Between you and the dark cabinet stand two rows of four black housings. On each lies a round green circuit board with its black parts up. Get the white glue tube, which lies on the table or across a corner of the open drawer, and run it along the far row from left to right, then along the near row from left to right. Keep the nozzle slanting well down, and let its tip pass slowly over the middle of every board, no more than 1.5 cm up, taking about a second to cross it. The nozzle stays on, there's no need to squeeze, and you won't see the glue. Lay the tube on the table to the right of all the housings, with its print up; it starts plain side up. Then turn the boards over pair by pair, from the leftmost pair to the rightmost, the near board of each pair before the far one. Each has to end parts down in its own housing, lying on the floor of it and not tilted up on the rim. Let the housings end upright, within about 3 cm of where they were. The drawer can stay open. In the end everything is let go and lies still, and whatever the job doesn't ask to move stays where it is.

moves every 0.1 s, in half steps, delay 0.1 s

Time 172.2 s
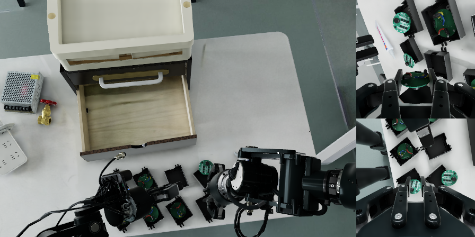C571 R518739277483599497491502600022e570629267 L496742286568564536562424517043e403682228

R525532486505416458500 L510514519423428456490
R519532484499428466500 L513514517423430456490
R513530491498452478500e414504501 L510516521421430455490
R504528494497472486500e438510499 L510516521421432455490e534516499
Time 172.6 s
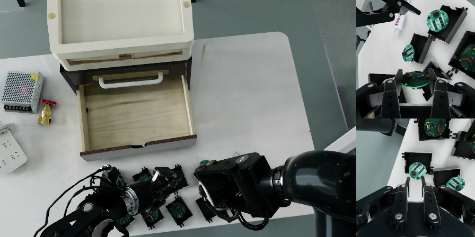C571 R524746274510599496445508583022e550627270 L498745290570562536512440579043e411689223

R500518498500486494500 L508516521425436458490e530508506
R496510498 L504516522429440462490
R500504498 L504518518444452471490
L507526511460466479490
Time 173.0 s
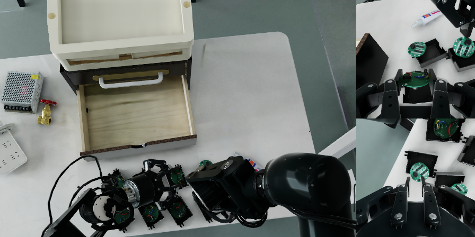C571 R524748274512599497441510580022e545628270 L499749294571560536464488592043e417691223

L506528504479482488490e507494517
L502528500490492495490e494488524
L494522503
L494516505
